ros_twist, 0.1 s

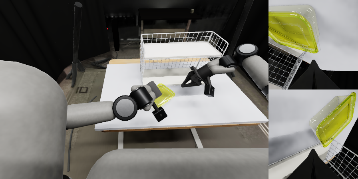R 493 -186 89, 8 62 -78, -17 78 60, 0. L 423 8 89, 62 -4 -78, -41 84 -36, 0. Base. Camera 64 58 500, 70 0 -72, 0 -100 0

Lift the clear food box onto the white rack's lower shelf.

right_twist: {linear: {x: 0.092, y: 0.090, z: -0.084}, angular: {x: 0.01, y: -0.04, z: 0.02}}
right_gripper: {position: 0.000}
left_twist: {linear: {x: -0.095, y: 0.008, z: -0.097}, angular: {x: 0.04, y: 0.02, z: -0.09}}
left_gripper: {position: 0.000}
cmd_vel: {linear: {x: 0.000, y: 0.000}, angular: {z: 0.00}}
